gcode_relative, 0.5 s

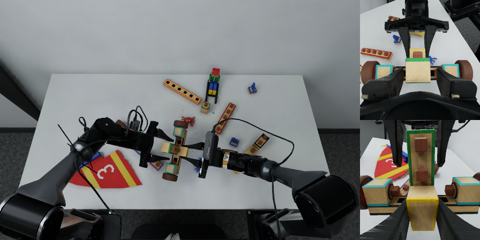R 224 -14 138, 26 91 -31, 95 -19 25, 31. L 224 50 174, -2 -78 -63, -95 22 -24, 53. Camera -4 14 884, 42 -1 -91, 1 -100 1

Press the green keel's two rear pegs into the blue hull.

T1 G91 G1 X0.0 Y0.0 Z0.0 A0.0 B0.0 C0.0 S16.2
T2 G91 G1 X-0.3 Y-2.8 Z-2.5 A0.0 B0.0 C0.0 S53.0
